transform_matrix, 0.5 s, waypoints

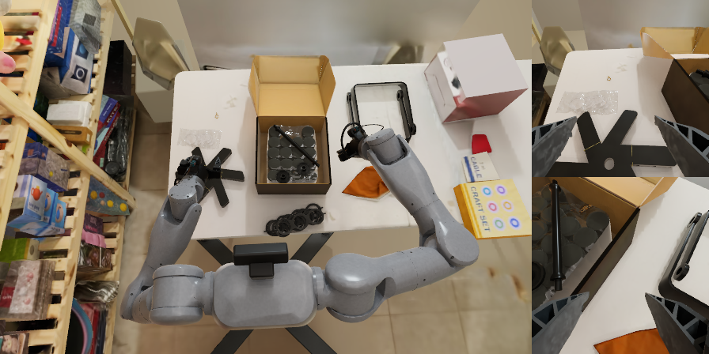R 476 -304 178, 42 22 -88, 49 -87 2, 59. L 457 189 181, 81 -13 -58, -15 -99 1, 83. Camera -29 -16 1314, 34 0 -94, -5 -100 -2
right matrix: 0.759 0.494 0.424 0.476 0.443 -0.869 0.220 -0.304 0.478 0.021 -0.878 0.178; gripper: 0.059
left matrix: 0.571 -0.151 0.807 0.457 -0.076 -0.988 -0.131 0.189 0.817 0.013 -0.576 0.181; gripper: 0.083

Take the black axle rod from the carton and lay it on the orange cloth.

right matrix: 0.737 0.577 0.353 0.493 0.529 -0.817 0.230 -0.228 0.421 0.017 -0.907 0.172; gripper: 0.049
